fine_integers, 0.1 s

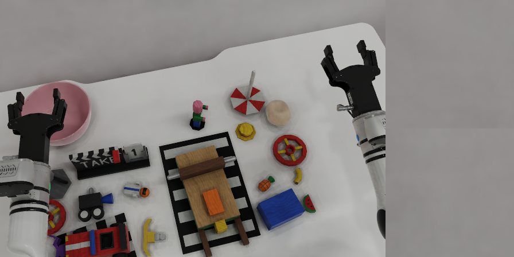R 505 -334 201, 99 -7 13, -7 -100 1, 60. L 553 247 186, 99 -14 0, -14 -99 0, 60. Camera 111 68 804, 45 -11 -89, -25 -97 0
50526,-33449,20137,20287,-689,23197,6000,55288,24716,18562,21494,-1441,21469,6000

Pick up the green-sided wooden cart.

50375,-33054,19960,20580,-323,22793,3388,55035,24776,18424,21783,-1512,21232,3155
